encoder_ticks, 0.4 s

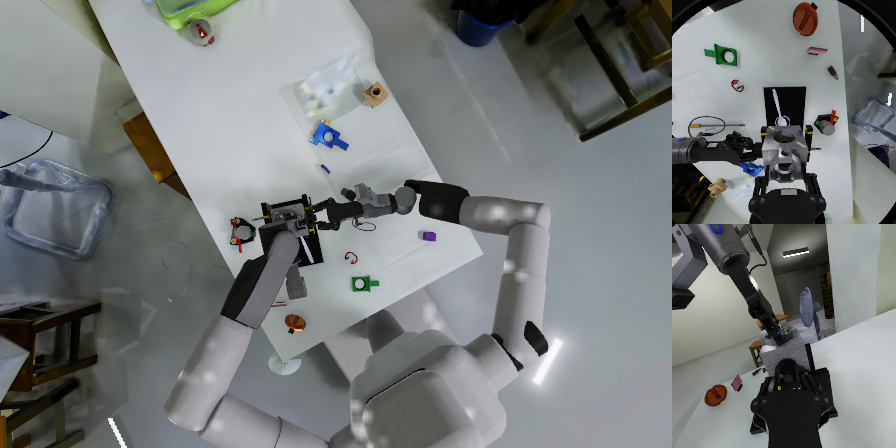R joints 52 48 -95 -81 82 -29 34, 458 -18 148, 38 93 0, 89 -36 -27, 28. L joints -108 22 114 -86 18 -45 -54, 478 40 207, 23 -8 -97, 36 93 1, 56. Camera 352 -34 1318, 5 -2 -100, -55 -84 -1
2636,2593,967,1130,2983,1714,2430,28,815,2303,3340,1070,2255,1537,1429,56

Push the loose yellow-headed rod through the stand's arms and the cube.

2629,2640,965,1113,2991,1701,2463,28,815,2303,3340,1070,2255,1537,1429,15
